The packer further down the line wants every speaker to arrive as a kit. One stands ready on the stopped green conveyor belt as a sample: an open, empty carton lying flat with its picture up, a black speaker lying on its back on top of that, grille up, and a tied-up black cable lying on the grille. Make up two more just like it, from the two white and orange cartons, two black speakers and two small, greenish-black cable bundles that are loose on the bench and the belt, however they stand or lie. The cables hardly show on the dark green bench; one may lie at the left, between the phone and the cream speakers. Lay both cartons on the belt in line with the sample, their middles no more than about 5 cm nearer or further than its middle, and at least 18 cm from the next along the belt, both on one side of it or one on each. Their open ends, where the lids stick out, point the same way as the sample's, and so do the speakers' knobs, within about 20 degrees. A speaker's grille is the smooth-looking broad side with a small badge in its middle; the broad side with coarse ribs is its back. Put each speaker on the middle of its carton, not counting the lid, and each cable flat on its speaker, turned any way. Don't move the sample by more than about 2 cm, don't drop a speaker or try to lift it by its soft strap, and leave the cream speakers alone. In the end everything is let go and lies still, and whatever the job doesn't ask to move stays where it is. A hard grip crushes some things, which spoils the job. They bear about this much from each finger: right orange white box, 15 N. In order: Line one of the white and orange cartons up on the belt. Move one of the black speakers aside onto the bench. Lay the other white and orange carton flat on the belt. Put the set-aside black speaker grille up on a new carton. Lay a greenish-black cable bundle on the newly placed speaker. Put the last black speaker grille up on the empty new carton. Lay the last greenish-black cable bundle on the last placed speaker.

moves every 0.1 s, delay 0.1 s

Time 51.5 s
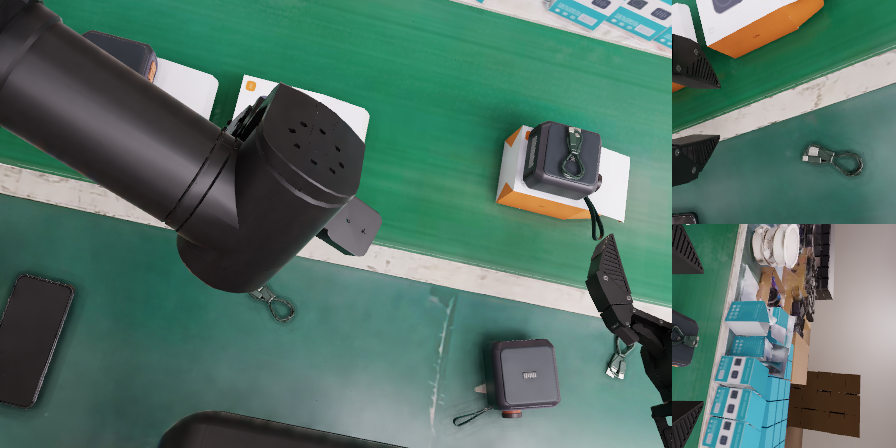C576 R605648286494526596600497507108e572667157 L494684292476596513451500413045e443591293

L514501478496505494500
L514503477496505494500
L518505473495506492500
L519505468493506491500e499508501
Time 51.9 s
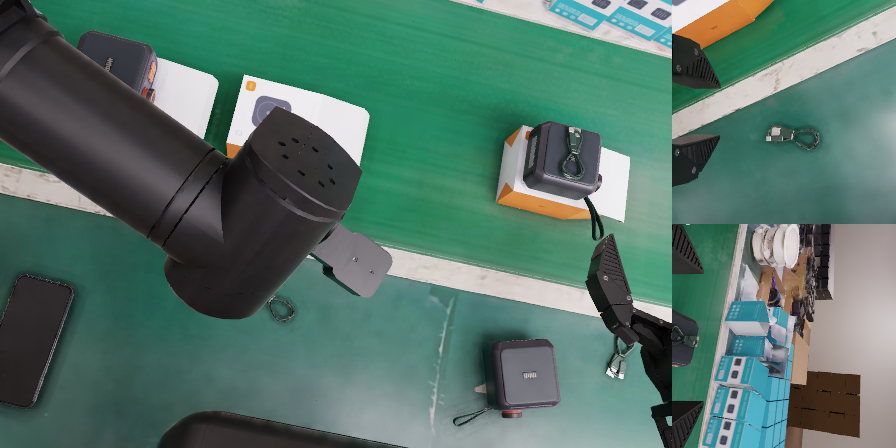C576 R605648286494526596600497507108e572667157 L501685281487599509444500417045e442596293

L514503478495504494500e500498500
L511511489498503495500
L510521489498503496500
L505524485497503498500e504507501
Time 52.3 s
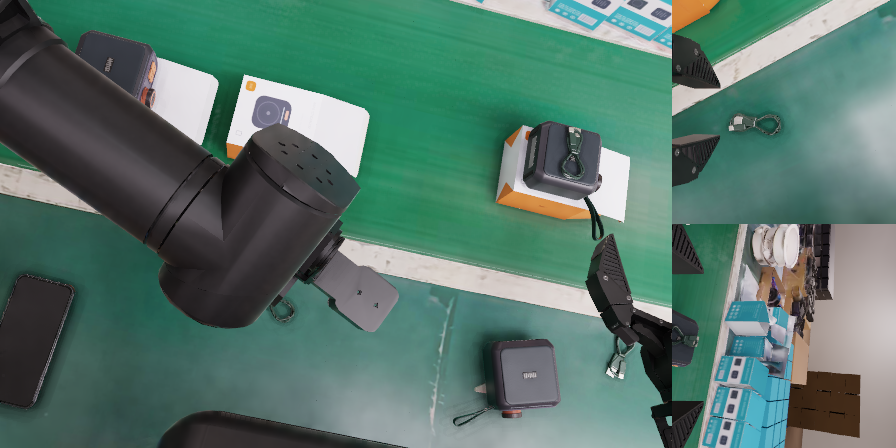C576 R605648286494526596600497507108e572667157 L507689273497600503439501421045e442599294

L504519489498502498500e504498500
L503513496499501498500
L501511498
L500511499
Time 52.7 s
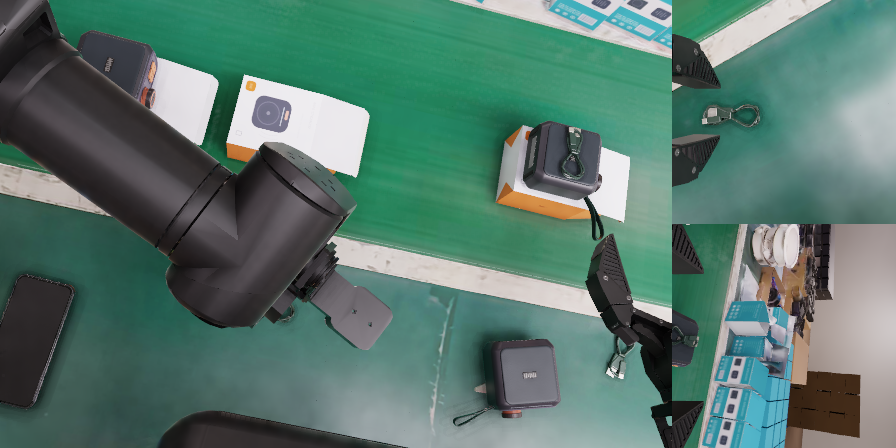C576 R605648286494526596600497507108e572667157 L509696269500600500436500423045e444601294

L500510500e505492499
L500508499e505488499
L499506504
L499506502
